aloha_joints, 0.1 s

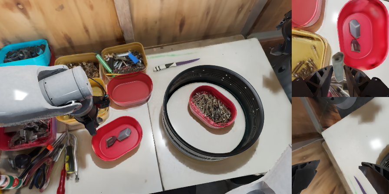R joints -133 59 60 -66 -91 14 -39, 494 -579 249, 40 -14 -91, -78 47 -42, 79. L joints -31 -58 42 -115 -93 58 -9, 334 98 136, 0 0 -100, -97 -24 0, 19. Camera 105 -49 775, 41 -7 -91, -17 -99 0
[-0.541, -1.012, 0.729, -2.014, -1.618, 1.016, -0.164, 0.25, -2.319, 1.021, 1.048, -1.159, -1.585, 0.247, -0.685, 1.00]

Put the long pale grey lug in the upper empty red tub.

[-0.514, -1.181, 0.656, -2.056, -2.126, 0.959, 0.266, 0.00, -2.319, 1.021, 1.048, -1.159, -1.585, 0.247, -0.685, 0.99]
